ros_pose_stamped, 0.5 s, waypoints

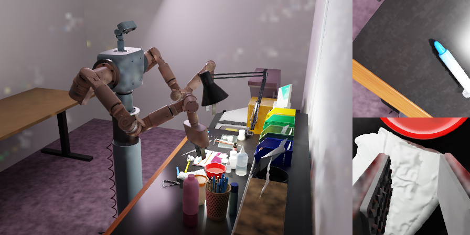R 558 -244 135, 16 21 -97, 80 -60 0, 26. L 435 422 144, 3 2 -100, 67 -74 1, 82. Camera 941 -1678 880, -32 88 -34, 94 34 0
right_pose: {position: {x: 0.5580, y: -0.2442, z: 0.1354}, orientation: {x: -0.886, y: -0.444, z: -0.118, w: 0.057}}
right_gripper: {position: 0.0256}
left_pose: {position: {x: 0.4354, y: 0.4220, z: 0.1444}, orientation: {x: -0.934, y: -0.357, z: -0.020, w: 0.004}}
left_gripper: {position: 0.0820}

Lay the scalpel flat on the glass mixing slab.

right_pose: {position: {x: 0.5556, y: -0.2474, z: 0.1355}, orientation: {x: -0.887, y: -0.443, z: -0.117, w: 0.054}}
right_gripper: {position: 0.0264}
left_pose: {position: {x: 0.4292, y: 0.3928, z: 0.1383}, orientation: {x: -0.929, y: -0.369, z: -0.025, w: 0.007}}
left_gripper: {position: 0.0758}
